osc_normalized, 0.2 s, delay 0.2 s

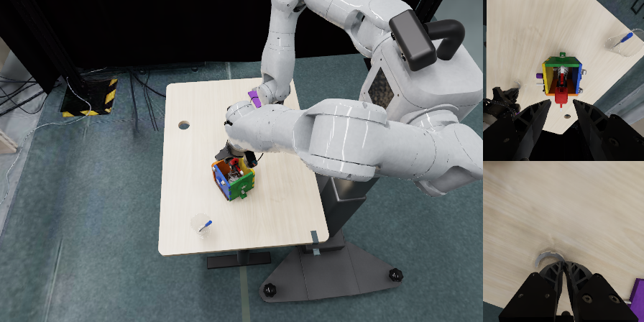R 250 -266 20, 0 0 -100, 42 -91 0, 5. L 410 -41 231, 13 -25 -96, 88 47 0, 38. Camera 428 470 1071, -4 -50 -86, -100 9 0

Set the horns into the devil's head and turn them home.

[0.003, 0.002, 0.058, 0.000, 0.000, 0.000, 1.00, 0.000, 0.000, 0.000, 0.000, 0.000, 0.000, 0.00]
